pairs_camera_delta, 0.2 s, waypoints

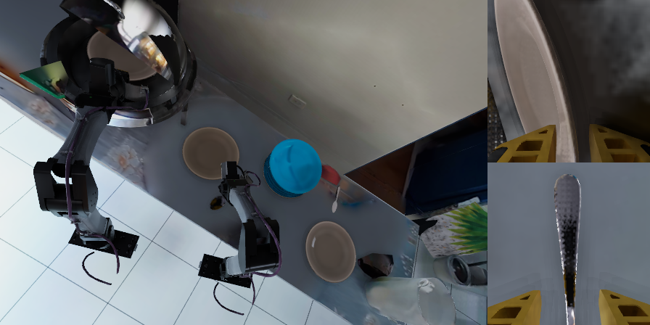R -56 129 1018, -4 18 98, 62 78 -12, 36. L -417 -289 826, -7 -57 82, -29 80 52, 19. Camera 988, 28 -36 -89

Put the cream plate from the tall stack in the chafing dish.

R: position x=-5 y=+4 z=+4 rotation rx=-0.4 ry=-0.6 rz=-0.8 | L: position x=-4 y=+1 z=-34 rotation rx=-1.5 ry=-1.3 rz=-3.9 grip=-1
